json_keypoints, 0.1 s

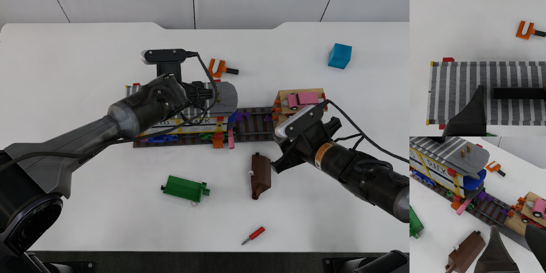R 292 -173 177, 63 34 -69, 56 -82 11, 39. L 385 70 187, 50 3 -86, 5 -100 0, 77. Camera 11 5 845, 38 0 -92, -2 -100 -1
{"right": {"points": [216.0, -214.8, 259.8, 275.5, -149.3, 173.6, 308.6, -197.5, 179.9]}, "left": {"points": [324.8, 66.5, 290.1, 387.8, 21.3, 186.4, 382.9, 118.3, 186.7]}}

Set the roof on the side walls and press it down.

{"right": {"points": [219.5, -169.2, 221.5, 250.5, -87.9, 133.8, 297.1, -124.0, 136.6]}, "left": {"points": [320.2, 61.2, 291.0, 382.9, 14.0, 187.9, 379.6, 111.9, 187.5]}}
